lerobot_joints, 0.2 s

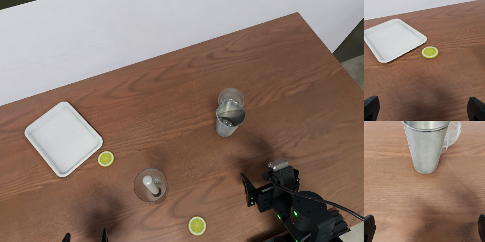R joints 3 2 10 -37 3 2, 201 -252 126, 87 -2 -49, -2 -100 0, 91. L joints -9 1 7 -28 5 6, 214 207 143, 91 -21 -36, -26 -96 -8, 81. Camera 155 -14 760, 38 -14 -91, -37 -93 0
{"right_j1.pos": 3.0, "right_j2.pos": 1.8, "right_j3.pos": 9.7, "right_j4.pos": -37.3, "right_j5.pos": 2.8, "right_j6.pos": 2.2, "right_grip.pos": 100, "left_j1.pos": -8.9, "left_j2.pos": 0.9, "left_j3.pos": 7.4, "left_j4.pos": -28.0, "left_j5.pos": 4.6, "left_j6.pos": 6.1, "left_grip.pos": 89}

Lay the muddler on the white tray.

{"right_j1.pos": 3.0, "right_j2.pos": 1.8, "right_j3.pos": 9.7, "right_j4.pos": -37.3, "right_j5.pos": 2.8, "right_j6.pos": 2.2, "right_grip.pos": 100, "left_j1.pos": -19.6, "left_j2.pos": 1.5, "left_j3.pos": 8.6, "left_j4.pos": -24.5, "left_j5.pos": 1.1, "left_j6.pos": 2.3, "left_grip.pos": 78}
